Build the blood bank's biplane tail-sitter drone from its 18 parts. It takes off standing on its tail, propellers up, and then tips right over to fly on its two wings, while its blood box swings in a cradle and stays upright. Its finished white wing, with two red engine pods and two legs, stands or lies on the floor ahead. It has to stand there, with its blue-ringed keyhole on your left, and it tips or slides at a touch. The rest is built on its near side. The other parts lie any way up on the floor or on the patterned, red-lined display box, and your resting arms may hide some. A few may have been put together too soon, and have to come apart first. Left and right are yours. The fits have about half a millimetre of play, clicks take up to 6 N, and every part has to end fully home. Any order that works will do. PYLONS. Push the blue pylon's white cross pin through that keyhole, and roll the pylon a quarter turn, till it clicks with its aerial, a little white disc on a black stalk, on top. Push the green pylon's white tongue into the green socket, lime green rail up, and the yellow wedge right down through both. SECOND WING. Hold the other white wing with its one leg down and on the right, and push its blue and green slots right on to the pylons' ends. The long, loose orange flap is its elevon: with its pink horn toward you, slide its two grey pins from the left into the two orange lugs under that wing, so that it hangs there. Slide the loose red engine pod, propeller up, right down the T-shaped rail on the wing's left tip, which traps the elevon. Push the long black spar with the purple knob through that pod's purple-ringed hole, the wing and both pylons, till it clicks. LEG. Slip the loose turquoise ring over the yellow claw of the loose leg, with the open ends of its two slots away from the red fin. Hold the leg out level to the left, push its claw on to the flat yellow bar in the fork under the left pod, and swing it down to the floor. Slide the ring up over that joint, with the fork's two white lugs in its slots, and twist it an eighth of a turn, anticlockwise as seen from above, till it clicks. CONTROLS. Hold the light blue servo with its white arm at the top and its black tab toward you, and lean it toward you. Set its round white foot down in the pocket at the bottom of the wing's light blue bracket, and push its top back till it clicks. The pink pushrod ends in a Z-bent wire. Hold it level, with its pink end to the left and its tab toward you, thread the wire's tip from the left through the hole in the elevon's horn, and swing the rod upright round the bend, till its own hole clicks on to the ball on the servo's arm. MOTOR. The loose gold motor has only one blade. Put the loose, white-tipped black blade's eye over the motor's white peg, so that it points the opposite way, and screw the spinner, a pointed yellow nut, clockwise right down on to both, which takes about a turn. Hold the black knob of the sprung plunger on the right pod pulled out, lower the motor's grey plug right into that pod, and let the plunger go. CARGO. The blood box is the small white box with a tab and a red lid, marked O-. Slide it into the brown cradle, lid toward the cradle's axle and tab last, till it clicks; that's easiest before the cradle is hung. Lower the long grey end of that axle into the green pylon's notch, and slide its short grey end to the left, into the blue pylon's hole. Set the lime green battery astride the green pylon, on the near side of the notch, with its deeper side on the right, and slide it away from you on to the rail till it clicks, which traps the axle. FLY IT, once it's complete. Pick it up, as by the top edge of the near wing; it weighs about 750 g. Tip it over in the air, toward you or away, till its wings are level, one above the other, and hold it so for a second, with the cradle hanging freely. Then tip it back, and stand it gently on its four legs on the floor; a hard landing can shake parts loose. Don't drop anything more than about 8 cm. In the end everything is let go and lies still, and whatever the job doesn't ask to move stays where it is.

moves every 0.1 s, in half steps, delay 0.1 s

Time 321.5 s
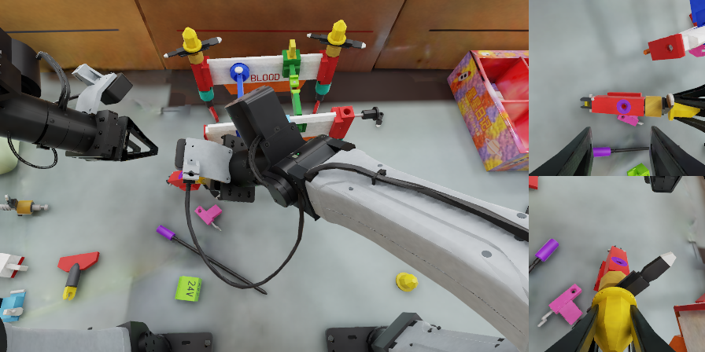C564 R472609299428566523503470595024 L449600308550584522586454478046

R493480527524502497490 L499516512458450500500
R495482521517504500490 L500526507459450503500
R495482521514504500490 L500532507459450506500
R496482519512504501490 L499540504461448507500
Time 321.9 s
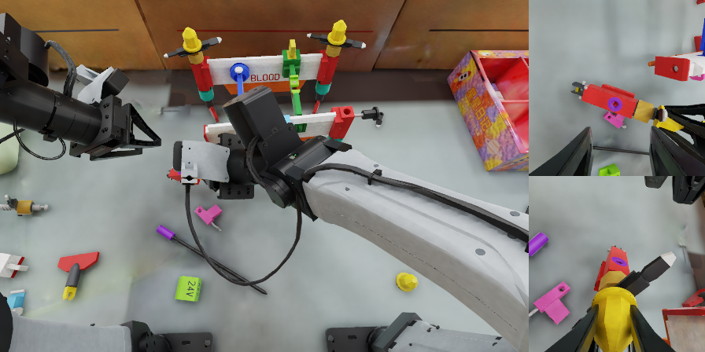C564 R472609301429565527501463593024 L450600310548586519587450506046

R497484518512504501490 L498542506463448508500
R497484515509504501490 L497542508466448510500
R496484512508502503490 L497546508465446512500
R497488508 L497550505466446513500
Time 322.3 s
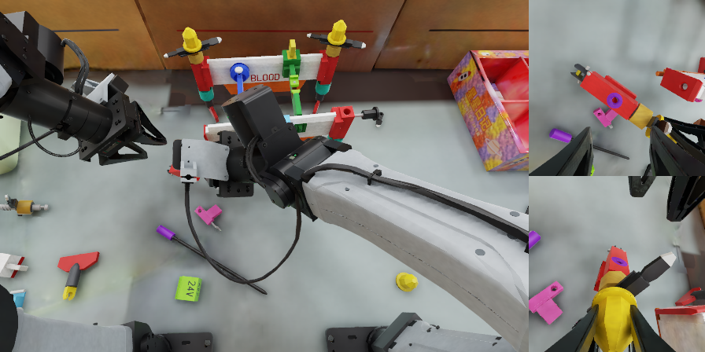C564 R472608302430565530502460591024 L451602311544588516582453533046

R497488505 L497552505466446513500
R498492503 L494552505469444513500
R499492502 L494550508471444514500
R499494502 L495550507471444514500
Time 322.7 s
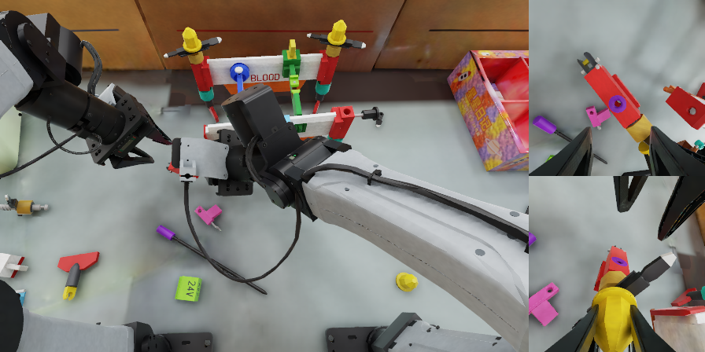C564 R471608303429564531502458591024 L453605311538591514572461557046

R499494502 L495548507472444515500
R499494502 L494548505474444516500
R498494499 L492548504474442516500
L489542505481458513500
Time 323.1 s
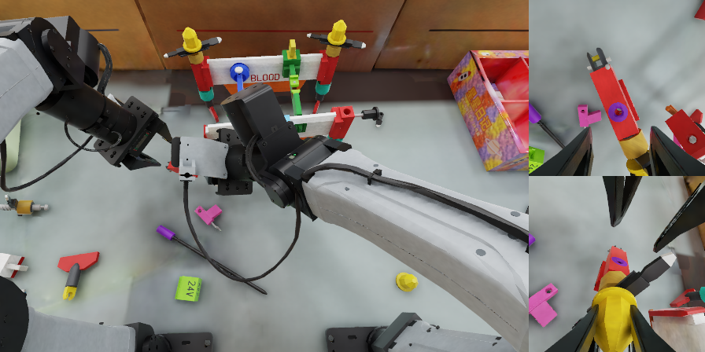C564 R471607303429563531502458591024 L454608312533594513556470577046

L491542506482458515500
L492544504482456515500
L495544504482456515500
L493542503484460513500
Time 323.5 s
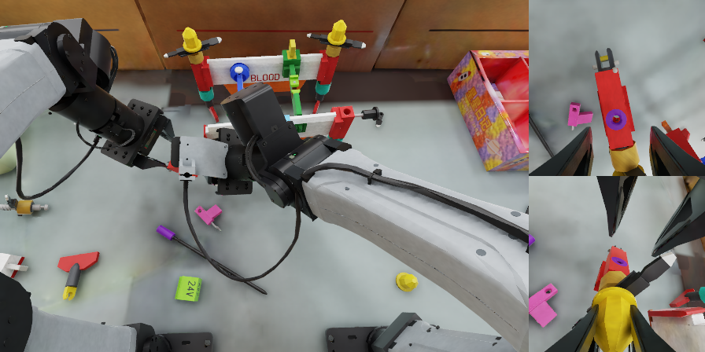C564 R471607303429563531502458591024 L454610313529595513542475587046

L491536503488472514500
L489532502491482513500
L488530499492490511500
L490530498492494511500
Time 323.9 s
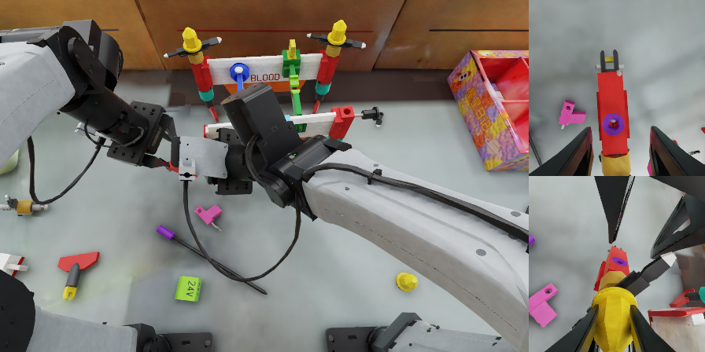C564 R471607303429563531502458591024 L455611313526596513529480593046

L490530498492496511500
L490530498493496510500
L492526497494496508500
L494514498497498505500
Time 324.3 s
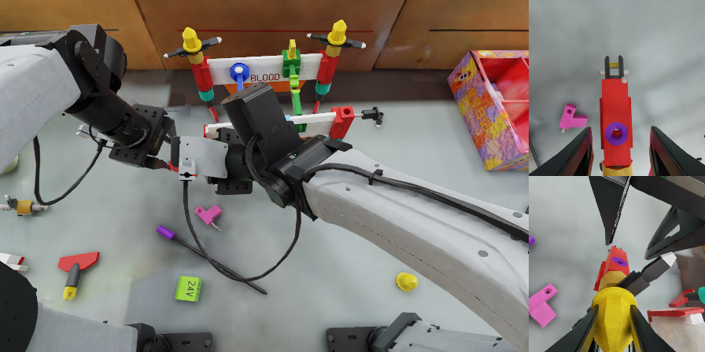C564 R471607303429563531502458591024 L454614313524597511528483594046

L496504502
hold
hold
hold
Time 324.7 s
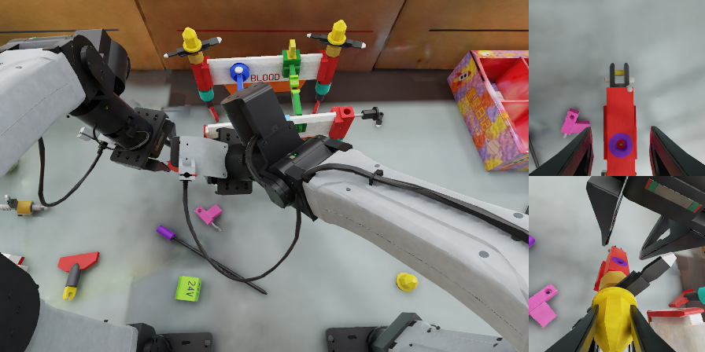C564 R471607303429563531502458591024 L453616313522597510527484595046

hold
hold
hold
hold
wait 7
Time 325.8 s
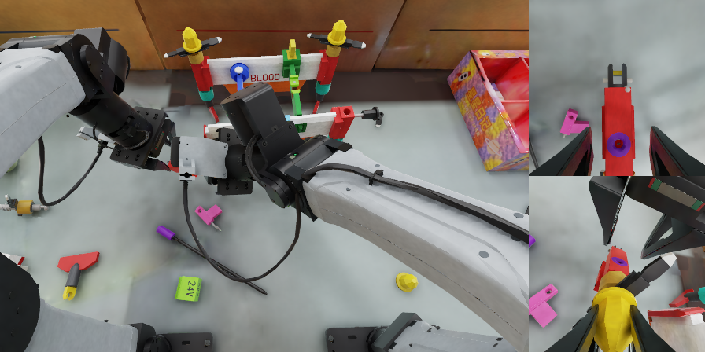C564 R471607303429563531502458591024 L453615313522597510527484595046

hold
L503514500
L506524502
L509534501497502500500
L507530497
L507530497
L504526498
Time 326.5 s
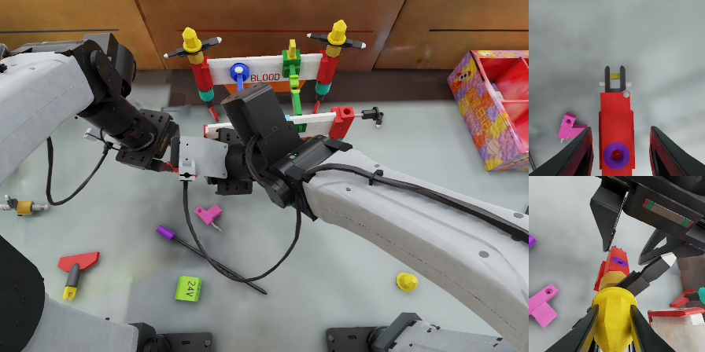C564 R471607303429563531502458591024 L454618314522597509528485595046

L506528499
L507530497
L507530497
L505528496
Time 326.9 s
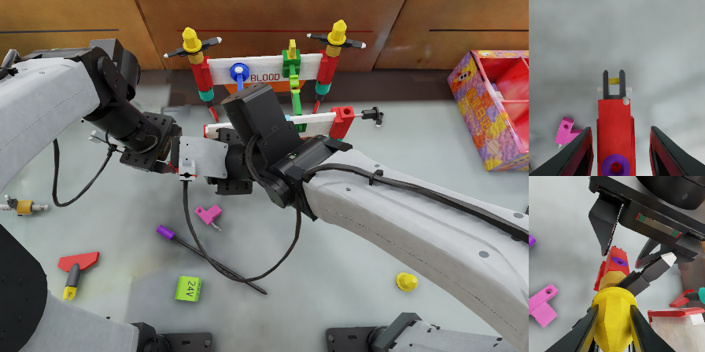C564 R471607303429563531502458591024 L454621314522597509529485595046

L504522498
L502516497
L502512497500498500489
L502512494500498500489
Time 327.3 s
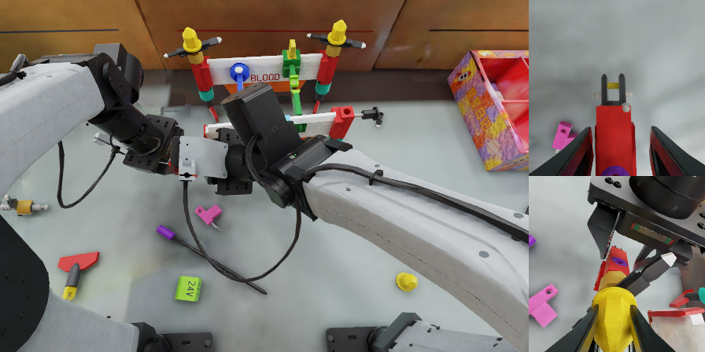C564 R471607303429563531502458591024 L455622314522597509529484594043

L503512492499498502494
L503510492
L502506497
hold
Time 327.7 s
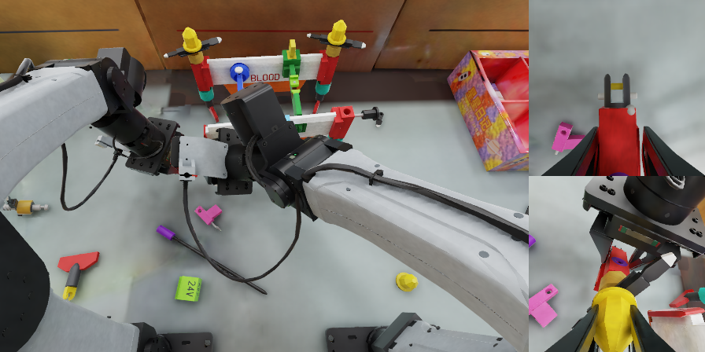C564 R471607303429563531502458591024 L455624314522597509529485595035

L497500500500500500488
L498498499500500500488
L498498499500500500494
hold
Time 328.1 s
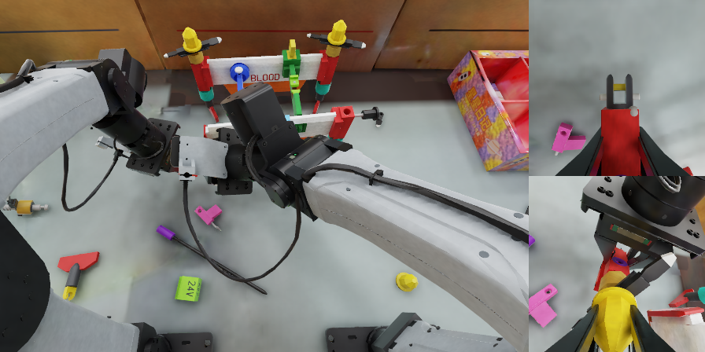C564 R471607303429563531502458591024 L455624313522597509528485595024

hold
hold
L499498502500500500476
L500498500500500500476
L500498500500500500477
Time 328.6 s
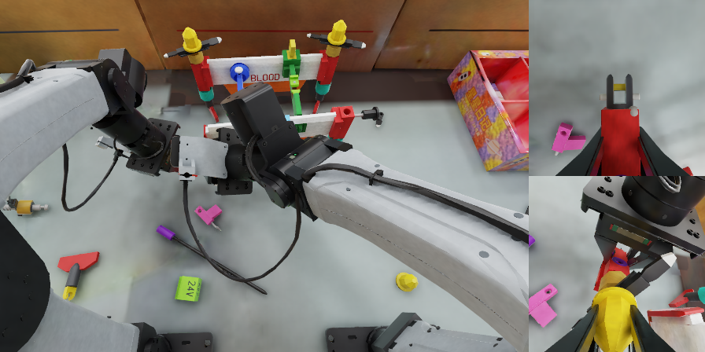C564 R471607303429563531502458591024 L455624313522597509528485595024

L500498500500500500477
L500498500500500500477
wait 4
R500502500500500500518
R500502500500500500518
R500502500500500500516
hold
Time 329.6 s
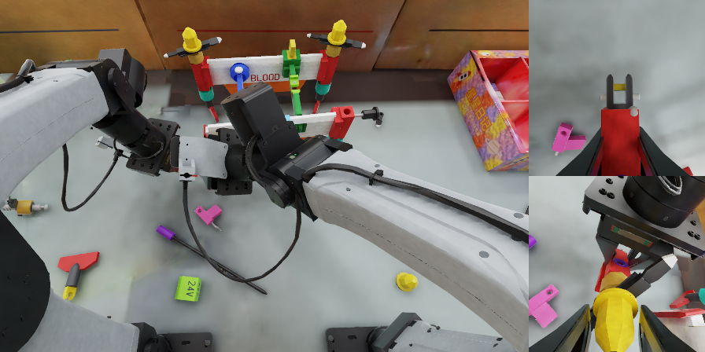C564 R471607303429563531502458591040 L455624313522597508528485595023

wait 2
R516492499
R529480496
R540472489
R544474482
R548484480495502497500
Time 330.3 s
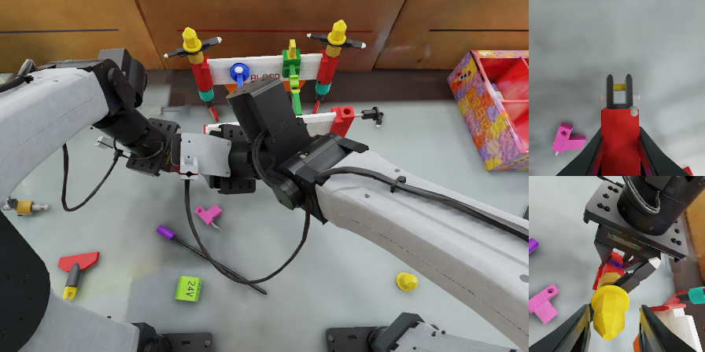C564 R473601302427561532503455589040 L455624313522597508528486595023

R548492477492502494500
R535504481492502494500
R524514487492500494500
R515522493492500494500
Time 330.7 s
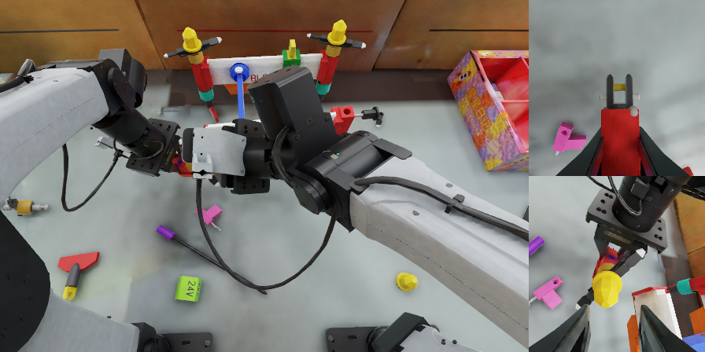C564 R478596300427560533503455589040 L455624313522597508528486595023

R512524496492500494500
R511522498493502495500
R511520498493502495500
R508518499493502495500
